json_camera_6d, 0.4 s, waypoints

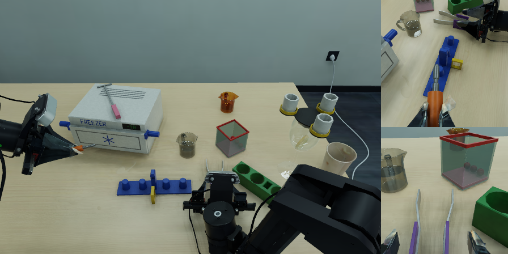R 71 152 702, 3 -51 86, 100 3 -2, 61. L -256 49 573, 79 25 55, 31 62 -72, 13. Camera 605, 0 -76 -65
{"right": {"position": [0.071, 0.152, 0.702], "rotation": [0.015, -0.860, -0.510, 0.999, 0.027, -0.016], "gripper": 0.061}, "left": {"position": [-0.256, 0.049, 0.573], "rotation": [0.525, -0.745, -0.413, 0.306, 0.617, -0.725], "gripper": 0.013}}

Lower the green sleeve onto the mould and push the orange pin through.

{"right": {"position": [0.095, 0.134, 0.647], "rotation": [-0.025, -0.886, -0.464, 0.998, -0.048, 0.037], "gripper": 0.062}, "left": {"position": [-0.257, 0.049, 0.573], "rotation": [0.525, -0.745, -0.412, 0.306, 0.617, -0.725], "gripper": 0.000}}
